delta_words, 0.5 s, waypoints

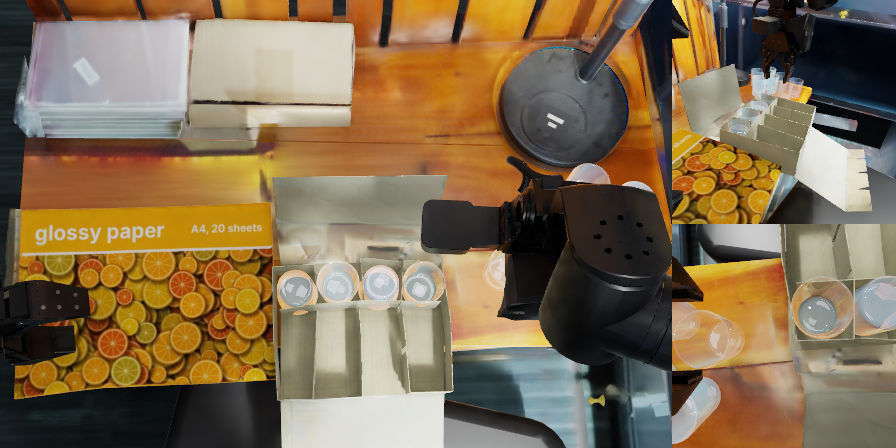R 208 906 167, -1 100 -1, 6 1 100, 51. L -240 799 90, 89 44 12, -40 88 -24, 105. Camera 990, 0 97 23, 100 0 0

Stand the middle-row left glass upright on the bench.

R right 4 up 83 away 29 tipaway 1 cw 2 open 54 L right 0
